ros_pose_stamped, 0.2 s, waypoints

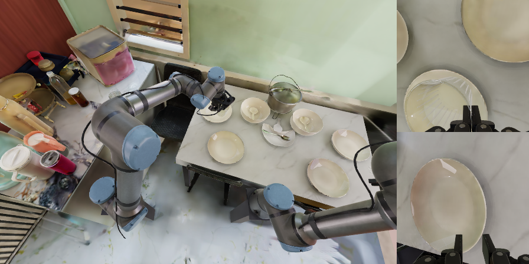R 99 -922 149, 22 48 -85, -29 -80 -53, 25. L 491 -135 205, 14 -16 -98, -68 70 -21, 4. Camera -174 -13 1019, 52 -1 -85, 3 -100 3
right_pose: {position: {x: 0.0992, y: -0.9215, z: 0.1493}, orientation: {x: -0.946, y: 0.170, z: -0.066, w: 0.268}}
right_gripper: {position: 0.0253}
left_pose: {position: {x: 0.4914, y: -0.1349, z: 0.2045}, orientation: {x: -0.372, y: 0.922, z: -0.098, w: 0.035}}
left_gripper: {position: 0.0043}

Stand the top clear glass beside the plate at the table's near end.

right_pose: {position: {x: 0.0994, y: -0.9214, z: 0.1492}, orientation: {x: -0.946, y: 0.170, z: -0.066, w: 0.269}}
right_gripper: {position: 0.0255}
left_pose: {position: {x: 0.4813, y: -0.2020, z: 0.1828}, orientation: {x: -0.327, y: 0.939, z: -0.099, w: 0.033}}
left_gripper: {position: 0.0005}
